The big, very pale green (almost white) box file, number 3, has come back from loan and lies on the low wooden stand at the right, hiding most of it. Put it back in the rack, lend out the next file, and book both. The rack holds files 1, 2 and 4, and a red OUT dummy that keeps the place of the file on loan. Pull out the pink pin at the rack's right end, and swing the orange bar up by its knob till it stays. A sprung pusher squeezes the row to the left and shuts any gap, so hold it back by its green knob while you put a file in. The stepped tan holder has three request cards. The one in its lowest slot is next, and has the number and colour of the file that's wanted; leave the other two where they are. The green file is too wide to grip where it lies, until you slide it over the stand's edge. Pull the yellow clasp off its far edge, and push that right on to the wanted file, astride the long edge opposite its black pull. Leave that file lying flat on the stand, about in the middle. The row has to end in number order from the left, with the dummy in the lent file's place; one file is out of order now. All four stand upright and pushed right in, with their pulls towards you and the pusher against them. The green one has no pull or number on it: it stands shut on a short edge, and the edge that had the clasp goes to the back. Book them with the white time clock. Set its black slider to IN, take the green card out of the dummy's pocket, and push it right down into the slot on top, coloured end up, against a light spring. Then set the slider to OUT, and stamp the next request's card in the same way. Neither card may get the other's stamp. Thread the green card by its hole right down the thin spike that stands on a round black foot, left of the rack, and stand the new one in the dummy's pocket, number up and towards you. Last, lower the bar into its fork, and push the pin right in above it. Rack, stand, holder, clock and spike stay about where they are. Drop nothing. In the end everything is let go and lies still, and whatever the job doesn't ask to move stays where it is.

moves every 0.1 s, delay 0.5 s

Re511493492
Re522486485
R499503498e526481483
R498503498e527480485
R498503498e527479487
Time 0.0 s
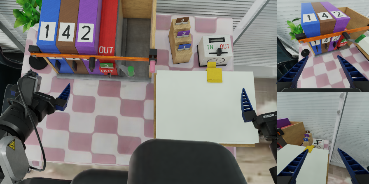C576 R590717309481524595598500520102e571704184 L433723315528557577595496469102e430713206

R498503499e528478489
R498502499e528477492
R498503498e528477494
R498503498e525478496
R498503498
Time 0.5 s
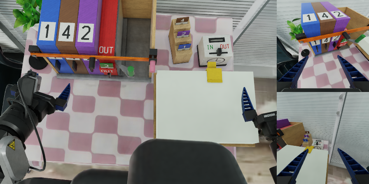C576 R590716309482523596598500519102e581697179 L433723315528557577595496469102e430713206

R499502499
hold
hold
hold
R499507505507505507500 L516511500498508508500
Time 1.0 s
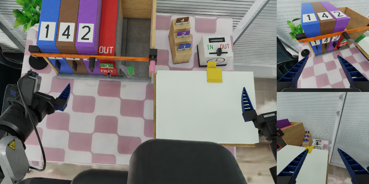C576 R590716309481523595598500519102e594687176 L433723315528557577595496469102e430713206

R498514510514510514500 L533522500496516515500
R483517518508510527488 L549528500496522519500e477495514
R470511524502508534488 L555532500496524522500e472494522
R464502526496501525477 L559530491500524520491
R469500515492498517483e595460520 L537514492502514509491
R456495515488493519491e612442551 L537514489504512506495
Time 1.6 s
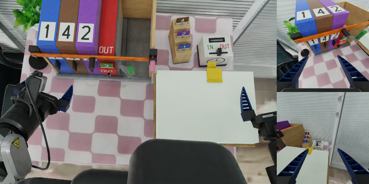C576 R589719311485513598599507514102e592690178 L439728315529563572591505459102e428713208

R450506518476491516486 L546513480513514506483e508494466
R455505523471488506487 L559511467517515500483e512485443
R471510520467487493489e546421609 L555510459519512497472
R485514518465487482494e524424604 L554508458521511494480
R496515517463486475493e506435597 L550511452515511489472
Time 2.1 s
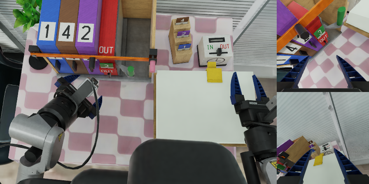C576 R575722321486518597583555501075e604687193 L460740315530572563568530433094e424710208

R502516517461486472500e490451594 L546511450511512486480
R504516517458484469494e476467597 L537510447502513479474
R500513517456482469500e461480602 L530511444493515473483
R492509515457481472495e449489599 L523510448489516472479
R486504513461481476500e440494591 L519510449487517471486
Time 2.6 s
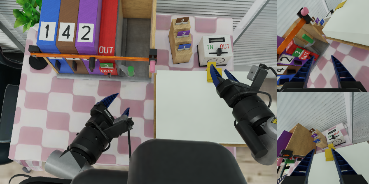C576 R561728327474553581585553492057e626665229 L488741301547544576556552435054e427703190

R485495512478488487500e457494557 L516507456489515474483e485509562
R490491512497498498500 L514508461490514479489
R502500501 L509504478495508488500
L504502493500503498500
hold
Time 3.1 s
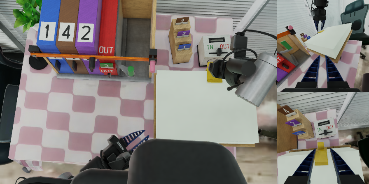C576 R564739332499596528600502496048e616658261 L507745272580512559557516419011e406697203

hold
hold
hold
R501509501500499500494 L506500502
R502517501500499500494 L511500505
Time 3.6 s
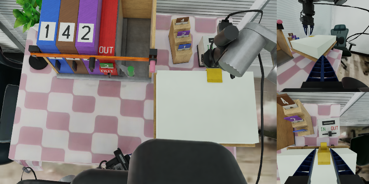C576 R562737335500597526600500498048e607657272 L510747263587500549549500413000e404701218

R503523501 L514499508
R501523503 L514499509
R500522504 L513499508
R500522504 L513499508
R501514501500500500471 L513500509
R500506499500500500471 L513500509
R500501500500500500484 L507500506
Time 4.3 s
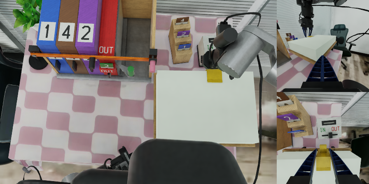C576 R563744336500597526600500499043e606660272 L516747265588500548548500412000e406703219

R500501499500500500487 L502500503
R489501500500500500487
R478501501500500500487
R468501501
R468501500
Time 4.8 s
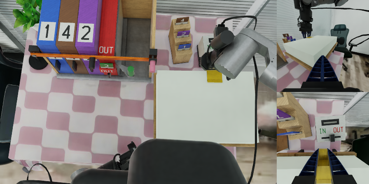C576 R563750337500597526600500499028e603663274 L522746268588500548548500412000e410706220

R469501500
R468501500e481511509
R479501499e488509505
R489501498
R497502497
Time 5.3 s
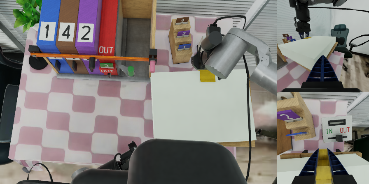C576 R556750338501596526600499498028e600664276 L522747268588500548548500412000e410706220

R497502497
R497502497
R497502497
R497502497
R497501497
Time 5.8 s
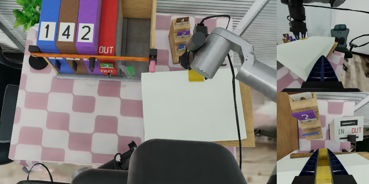C576 R547749338501596527600500498028e595666278 L522747268588500548548500412000e410706220

R497501498
R497501498
R497501498
R497501498
R497501498
R501498493501501500490 L499500496
R505495488502502500490 L497500492
R511494484502503499490 L494500490
R515493483503505499490 L493500490
R517494482502507500490 L491499493
R520497481500508500490 L489499494
R522499480500510499490 L487499499
R524499479501512499490 L487499502
R525498479501515499490 L487500508
R526499478500518499490 L486499512
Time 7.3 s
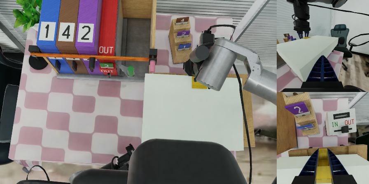C576 R552747330503595530599501489028e602665274 L519747265588500548548500412000e408704219

R524498479500518499490 L486499518
R524498480500519499490 L488500522
R522498480501519500490e511503484 L490500526
R521498480501519500490e510504484 L491499527
R518498479501518499490 L494499527
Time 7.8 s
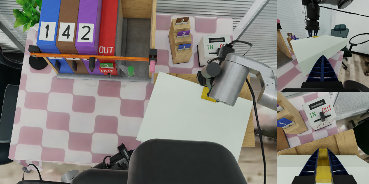C576 R564747319511596527593500463028e610664267 L512747268588500548548500412000e404702222

R517499478500517499490 L496500526
R516502475498516499490 L498500525
R515504471496515499490 L499500523
R512506471495512499490 L500501520
R509507471495510499490 L501501517
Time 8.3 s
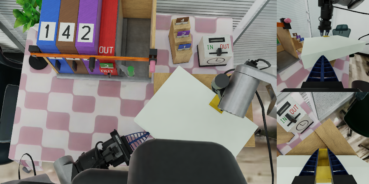C576 R574746310519595524574502433028e615665260 L506747280588500548548499412000e402700229

R505507476495505499490 L501501509
R501506482495500500490 L501500502
R500506486495499500490
R500506486495499500490
R500506486496500500490
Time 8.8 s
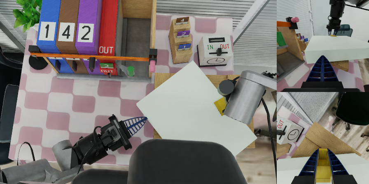C576 R580745305524595521555504417029e617664257 L506746291588500548548500412000e403700235

R500506486496500500490
R500506486495499500490
R500506486495499500490
R500506486496500500490
R500506486496500500490
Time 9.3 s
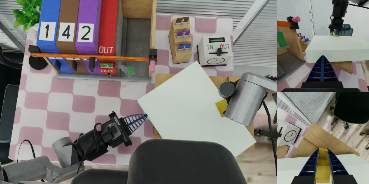C576 R581745304525595520553504415029e618664256 L506747293588500548548500412000e403700236

R499506486496499500490
R499505487496499500490
R499506487496499500490
R499505490496499500490 L500487495499502502500
R499504494496499500490 L499473490498504503500
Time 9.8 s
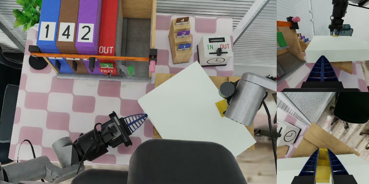C576 R581746303525595520553503415029e618664256 L506746292588500548548500412000e402699236

R499503497496500500490 L501472491499504503500
R498502500497500500490 L504478492499504503500
R498501499 L512486494499505503500
R498501498 L518493495499506504500
R499500498e500492504 L528496495499507505500
Re500491504 L536498493498508505500
L530499494499506503500
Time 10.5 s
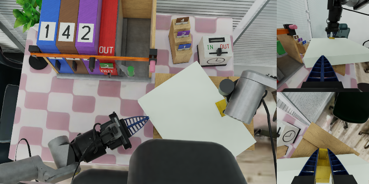C576 R581746304525595517553501415029e617664257 L507738289590505543543499410000e398694237

L520502496500504502500
R507500503 L513511497
R514500508 L509517499
R521499512 L504512499
R525497516 L501505500
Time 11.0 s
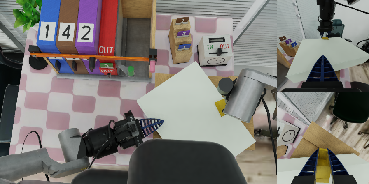C576 R580746304525595517553501415029e617663258 L519736285594514532533499405000e399694241

R524495518 L499503500
R522495518 L499502500
R515496518 L499502500
R510495520502500499490 L499502500
R498496525 L499502500
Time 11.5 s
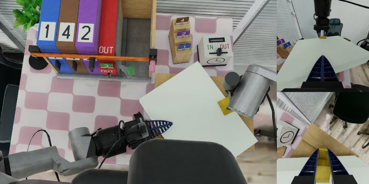C576 R585747306524596514555499416029e618661258 L525740284594515530530499405000e404698244

R490497530501499500490 L499502500
R483498533501498501490 L499502500
R482498532501498501490 L499502500
R482498531501498501490
R482498531501498501490
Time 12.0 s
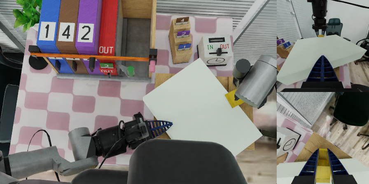C576 R589747312524596514554499416029e617661259 L525740284594515530530499405000e404698244

R490497520
R498496509
R502497505
R502497505
R502497505
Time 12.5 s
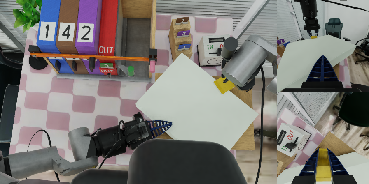C576 R579748327521597514558499419028e608665268 L525740284594515530530500405000e404698244

R502497504
R502497504
R502497504
R502497504
R502497504
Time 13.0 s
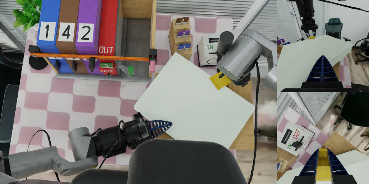C576 R577747328521597514558500419028e606665271 L525740284594515530530500405000e404698244

R502497504
R502497504
R502498503
R502498502
R501499502
R501499501
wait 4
L500505500
L500508500
L500508500
L499508500
R505500504 L499508500
R511500508 L498508499
R516499510 L498508499
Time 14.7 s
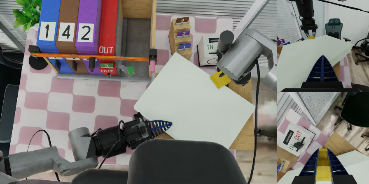C576 R578747329521596515558500419028e606665271 L525740284594514530530500405000e404699244

R516500509 L498508499
R515501509 L498508499
R514502508 L498508499
R508502503 L498508499
R502502499 L498508499
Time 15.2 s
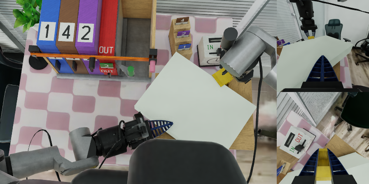C576 R581746332521596516559500419028e606665271 L525740285595513530530500405000e404699244

R499502498 L498508499
R499502498 L498508499
R499503498 L498508499
R499503498 L498508499
R500503498 L498508499
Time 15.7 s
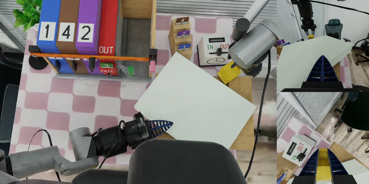C576 R586746336522596516558501419028e606664271 L525740285595513530530500405000e404699244

R499503497 L498508499
R499503497 L498508499
R499503497 L498508499
R499503497 L498508499
R499503497 L498508499
R499503498 L498508499
R500502498 L498508499
L498508499
L498508499
L498508499
L498508499
R503496492499491501490 L498506499
R506492483499482501490 L498505499
R509490482500481500490 L498505499
R507491482500482500490 L498505499
R502494486500489500490 L498505499
R498497488500496499490 L498505499
R498499489501500500490 L497505498
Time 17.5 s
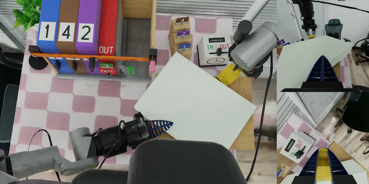C576 R587745333519597517566500425028e608663269 L525740285595513530530500405000e404699244

R503499488500503500490 L497505497499501501500
R506500484499505500490 L496505496
R505500482500505500490 L496505495499502502500
R505501478500506500490 L496505494
R505501475499507500490 L497505493
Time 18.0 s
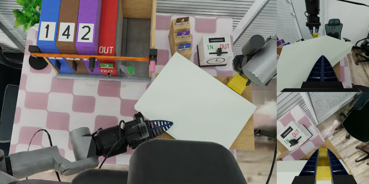C576 R588742326515597520580500440028e616658261 L525740285595514530530500405000e404699244

R506501473499507500490 L497505492499502501500
R506502471499507500490e508498483 L497505492
R505501471499507500490e508498483 L497505493500502501500
R504502470499508500490 L497505492
R504501471499508500490 L497505493499502501500
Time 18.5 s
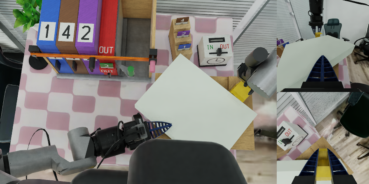C576 R592742318517597520573501432028e620656256 L524740283595514528528500404000e403697245

R503502472498507500490 L497505493
R502501475499506501490 L498505494499502502500
R501501477499505501490 L498505494
R501501480499504500490 L498505495
R500501483499504500490 L499505495500502501500
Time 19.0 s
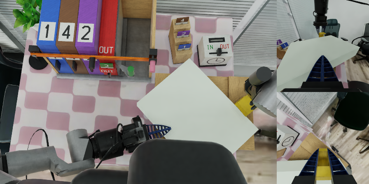C576 R596742303521596517561501421028e624653247 L524740280596514525525500403000e402696246

R502502498 L499505496
R505503513 L499505497
R501503521 L499505497
R497502521501500500490 L499505498
R487502528501498500490 L499505498
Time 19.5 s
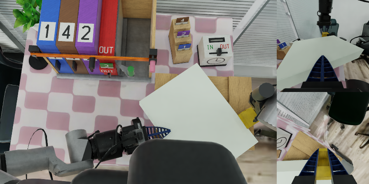C576 R598742294522596514553500415028e626649243 L523740278596514523524500403000e402695246

R482502535 L499505498
R476503540500498501490 L499505498
R476503541500498501490 L499505498
R476503541501498500490e475523532 L499505498
R476503541e473520531 L499505498
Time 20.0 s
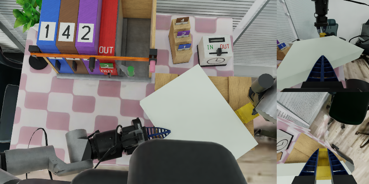C576 R597743302522597513553499415028e623654248 L523740278596514523523500403000e402695247

R476503538500499501490 L499505498
R479501536500498500490 L498505498
R488500521 L499505498
R496499507 L499505498
L499505498
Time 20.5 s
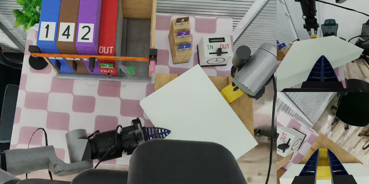C576 R585745319521597514556499417028e614664262 L523740278596514523523500403000e402695247

L499505498
L499505498
L499505498
L499505498
L499505498
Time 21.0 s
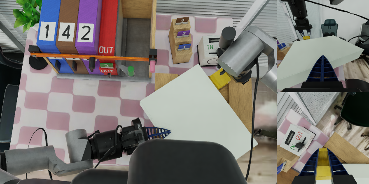C576 R578746330521597514558500418028e605668270 L523740278597514522523500403000e401694247

L499505498
L498505498
L498505499
L499505499
L499505499
R499505497497500505490 L492495498
R499509494494500510490 L486484498499499501500
R502509495496501508490 L482481506497497495514
R503507497498502505490 L483480513497495490506
R500507498498501503490 L477487521496492487500
R501507499 L472488526493490483500
R498505499 L468492528493490482509
R498504499 L467491529493489481509
R498503499500500501518 L467490529494487483510
R498503498500500501518 L467489529496485484506
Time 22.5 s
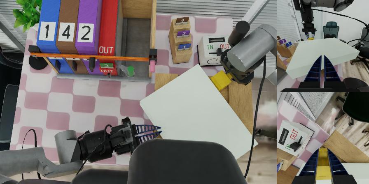C576 R578750328510599507558500418028e606668269 L513734281596505529529492405003e397690245

R499502498499500500513 L466487531499481487509
L466487531501478491507
R497483498 L467486529505473496510
R495465497 L467485528507469501507e507514460
R484452500506497504500 L470484525508468504510e512516456
